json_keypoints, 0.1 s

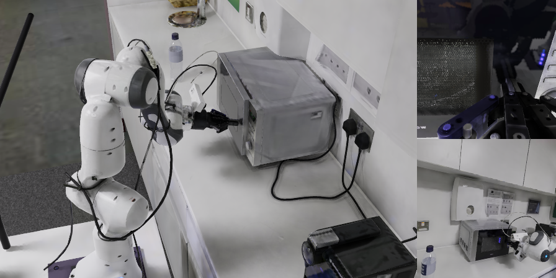R 363 -489 135, -8 -97 -22, -100 7 3, 0. Camera -1075 4 1201, 77 -21 -60, -26 -96 0
{"arm": {"points": [372.0, -372.5, 161.9, 372.6, -489.9, 135.2, 352.6, -488.5, 135.7]}}

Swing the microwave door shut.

{"arm": {"points": [388.3, -405.1, 161.3, 392.9, -522.8, 136.3, 372.9, -521.9, 136.3]}}
